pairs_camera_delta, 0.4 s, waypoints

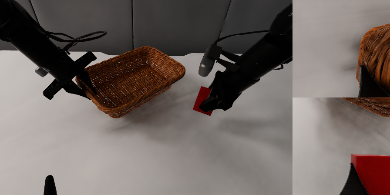R 154 8 446, -42 52 74, 42 -62 67, 41. L -147 -13 461, 46 59 67, 71 -70 13, 15. Camera 398, 5 -72 -69

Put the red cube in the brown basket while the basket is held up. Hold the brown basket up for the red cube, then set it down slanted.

R: position x=+1 y=-6 z=-10 rotation rx=-1.2 ry=-0.4 rz=-0.1 grip=-41 | L: position x=+3 y=-8 z=-12 rotation rx=+0.3 ry=+0.4 rz=-0.3 grip=-15
